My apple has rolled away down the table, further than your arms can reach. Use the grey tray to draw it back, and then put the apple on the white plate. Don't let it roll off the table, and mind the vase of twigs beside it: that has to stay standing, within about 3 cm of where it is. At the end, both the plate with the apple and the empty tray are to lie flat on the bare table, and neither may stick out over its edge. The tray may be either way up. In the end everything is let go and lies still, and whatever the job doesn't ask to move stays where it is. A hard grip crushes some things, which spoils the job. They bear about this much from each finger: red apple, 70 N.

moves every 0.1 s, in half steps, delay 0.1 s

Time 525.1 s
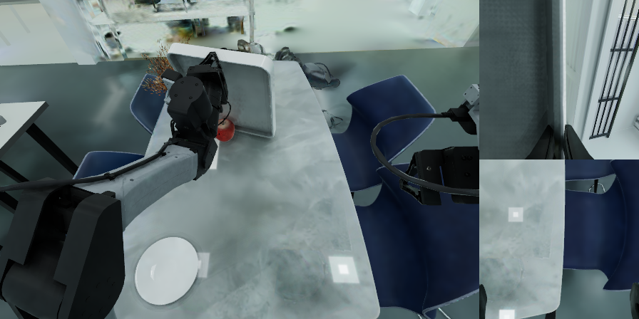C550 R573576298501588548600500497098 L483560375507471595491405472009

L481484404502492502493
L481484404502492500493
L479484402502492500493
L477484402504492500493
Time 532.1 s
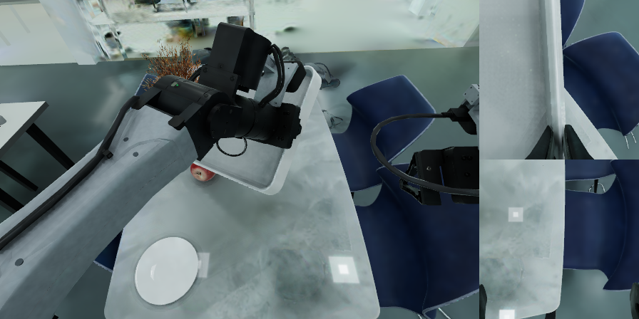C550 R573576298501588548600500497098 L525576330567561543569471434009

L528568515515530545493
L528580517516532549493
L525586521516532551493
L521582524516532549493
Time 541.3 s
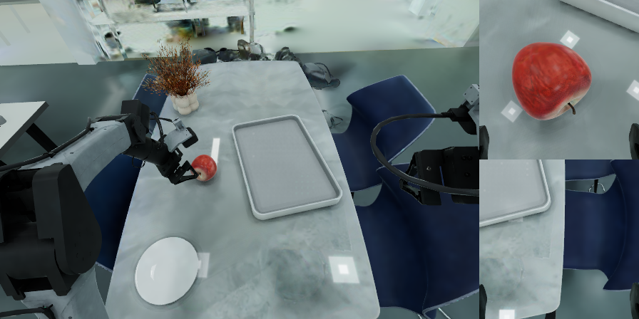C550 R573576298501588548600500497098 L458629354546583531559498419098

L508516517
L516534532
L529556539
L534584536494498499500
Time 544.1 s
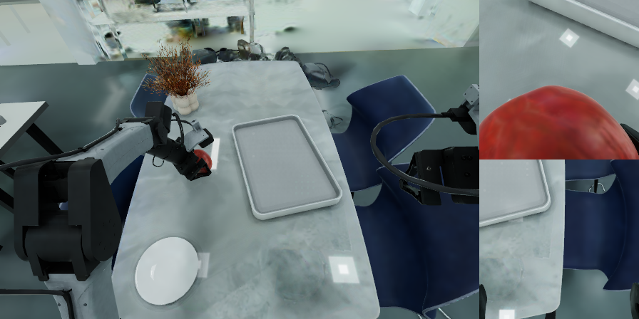C550 R573576298501588548600500497098 L466635359545584530559497419081

L497470492506502497500
L499470492506502497500
L499470492
L497474492
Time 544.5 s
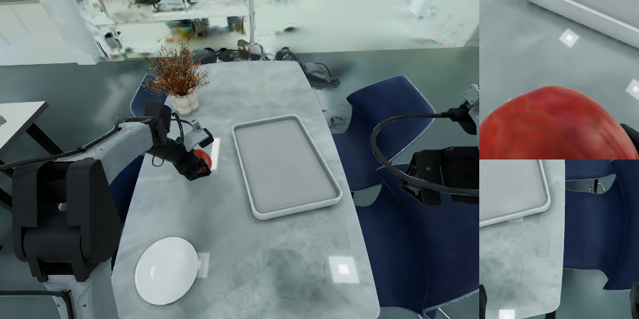C550 R573576298501588548600500497098 L466633358545584531559498419081

L497484494
L497498494
L500506496
L500506498
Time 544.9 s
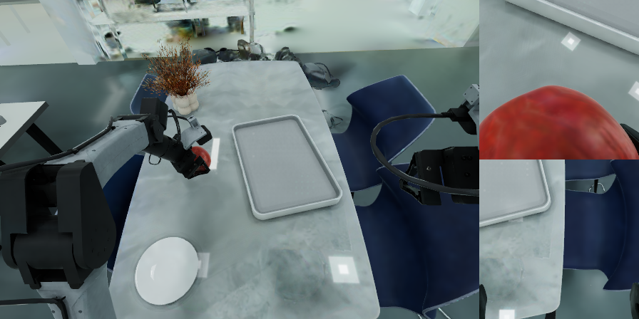C550 R573576298501588548600500497098 L466631358546583532558498419081

hold
hold
L491502471498502500500
L483500444498506500500
L476494428500508500500
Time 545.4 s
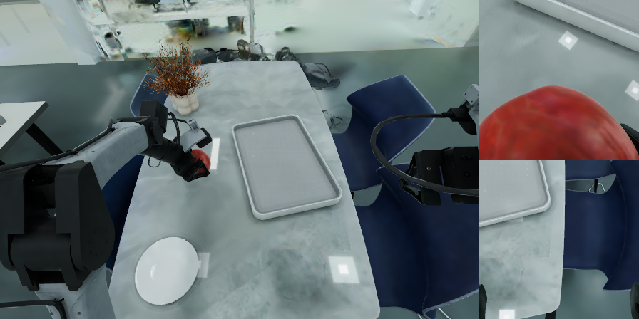C550 R573576298501588548600500497098 L465633352547584528558495418081

L476486428504508500500
L477488426506510499500
L479494426504510500500
L482496428504510500500
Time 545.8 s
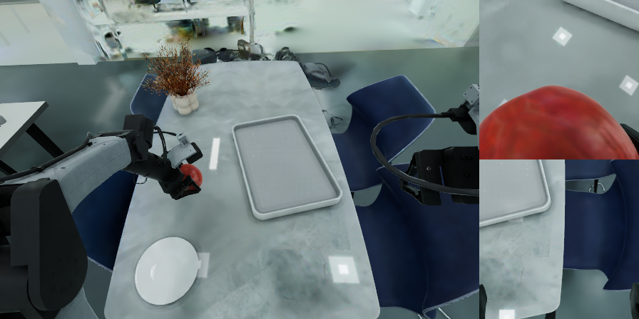C550 R573576298501588548600500497098 L461631338548584526555495417081

L482498428506510501500
L481498426504510500500
L481500426504510500500
L483502423504510500500
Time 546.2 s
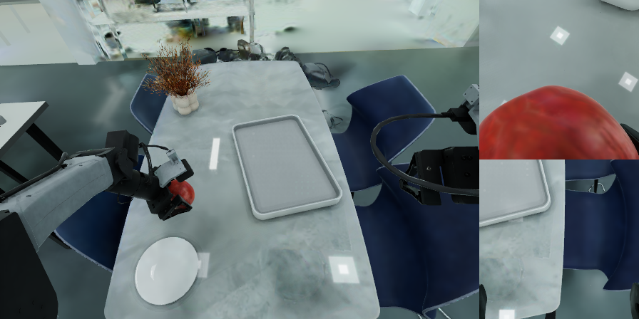C550 R573576298501588548600500497098 L457630325549583526552496415081

L485506419502510500500
L487506419502510500500
L487508421502510500500
L487510421502510500500
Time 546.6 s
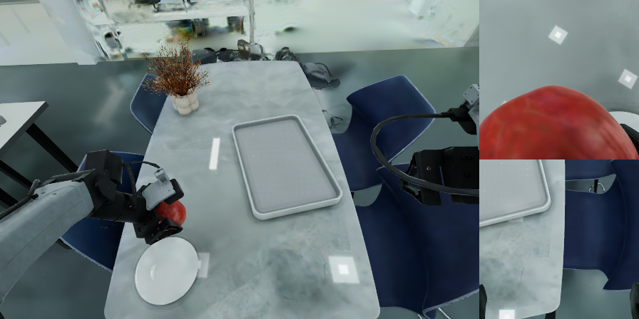C550 R573576298501588548600500497098 L453630311549583525550497413081

L487514421502510498500
L489516419502510498500
L492516430502510500500
L495526442504510500500
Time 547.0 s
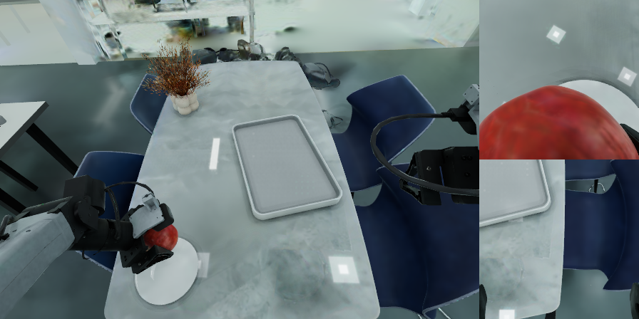C550 R573576298501588548600500497098 L451632297550583525548497412081

L497534452504508500500
L499534460500506498500
L501534478
L501532494
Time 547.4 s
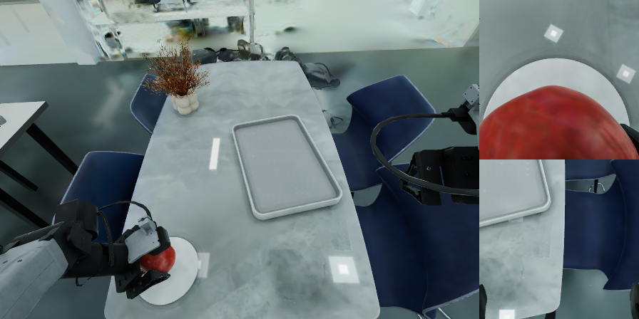C550 R573576298501588548600500497098 L450637289550583524546499411081

L502534496
L502530496
L502524496496502496500
L504524498495502494500
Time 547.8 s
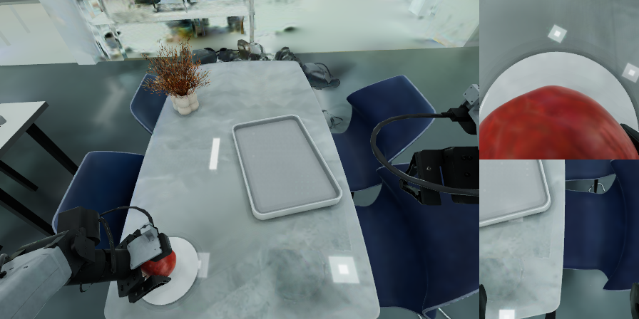C550 R573576298501588548600500497098 L450640289550583526545501411081

L504526498495502494500
L504528498493500495500
L504530498494500497500
L504528498494500497500
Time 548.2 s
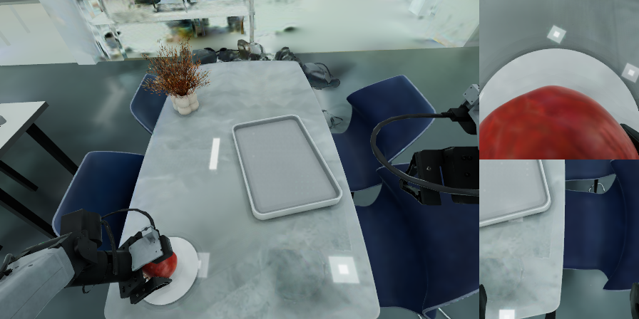C550 R573576298501588548600500497098 L450642289550583526544501410081

L504522496494500497500
L504516496493500495500
L504514498494500497500
L504514498494500497500
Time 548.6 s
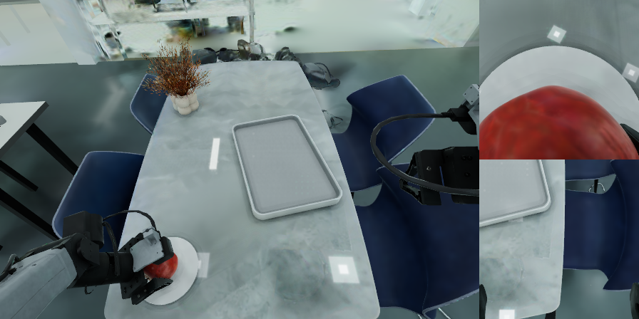C550 R573576298501588548600500497098 L450643289550583526544501410081

L504512498494500497500
L504510498
L502506500
hold
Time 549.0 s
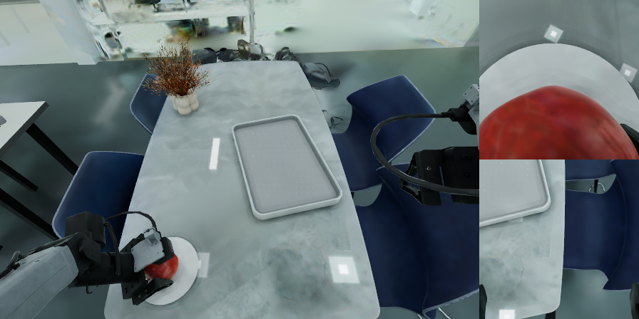C550 R573576298501588548600500497098 L450645289551583524544498410081

hold
hold
L502500500500500500518
L500500500500500500518
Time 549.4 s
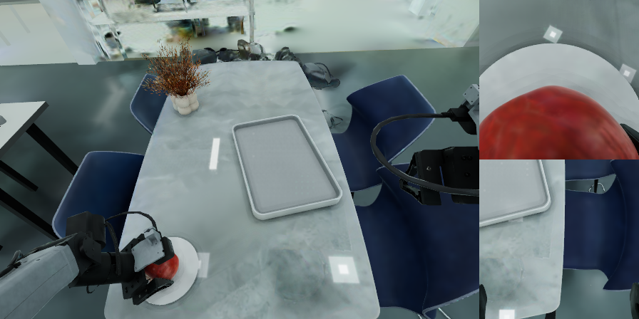C550 R573576298501588548600500497098 L450645289552582524544498410087

L500500500500500500511
hold
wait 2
L489484495
L483466490
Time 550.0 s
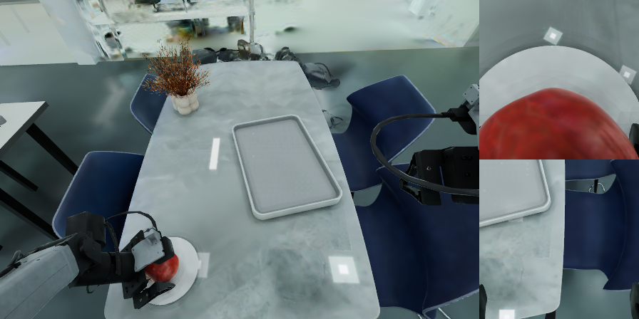C550 R573576298501588548600500497098 L451645288552582523544497410098

L475444493
L467426508511502507500
L465412510513502507500
L466406506513504507500
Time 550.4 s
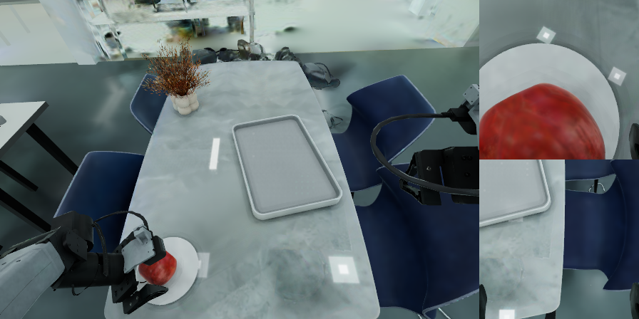C550 R573576298501588548600500497098 L448636285554582520546492411098

L466394506513504509500
L466386506513504509500
L468380504513504509500
L468378502513504509500
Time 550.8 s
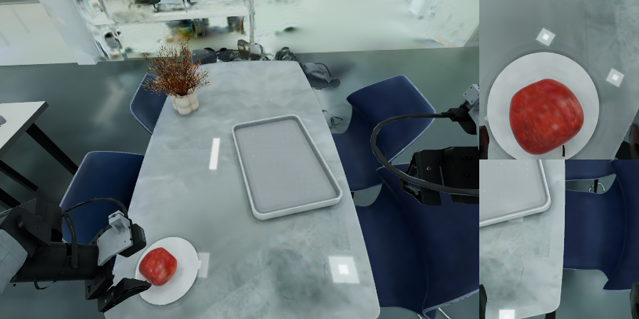C550 R573576298501588548600500497098 L444619284554581521546492412098

L474416503513506511500
L483458506513506511500
L490486501507504507500
L494488499503502506500
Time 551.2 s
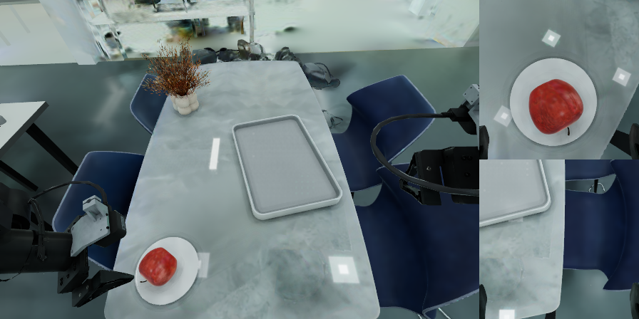C550 R573576298501588548600500497098 L442610285553581523545496411098

L494488499
L494488499
L494492499
L496494496
